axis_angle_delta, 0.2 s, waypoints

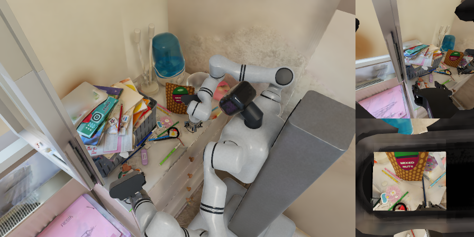R 275 -36 36, 26 -34 -90, -80 -60 0, 17. L 237 414 234, 74 -32 -60, -40 -92 -1, 66. Camera -132 602 1049, 39 -49 -78, -78 -62 0

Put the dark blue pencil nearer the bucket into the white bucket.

right position: 0.2 -0.4 -1.1; rotation: 0.05 0.70 0.72 0.4; gripper: 1.6
